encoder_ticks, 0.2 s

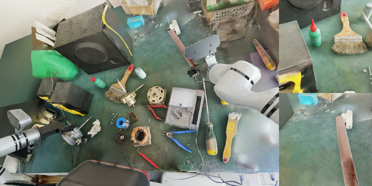R joints 49 79 -125 -86 -118 -48 204, 496 -97 89, 52 40 -75, 48 -87 -12, 20. L joints 10 -88 30 112 100 115 -146, 235 419 147, 53 -21 -82, -37 -93 0, 64. Camera 145 -199 731, 32 43 -84, 15 -90 -40
2606,2948,624,1066,704,1502,4374,20,2167,1046,2391,3319,3187,3358,386,64

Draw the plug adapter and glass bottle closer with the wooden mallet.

2639,2941,603,1083,650,1498,4343,0,2167,1046,2391,3319,3187,3358,386,64
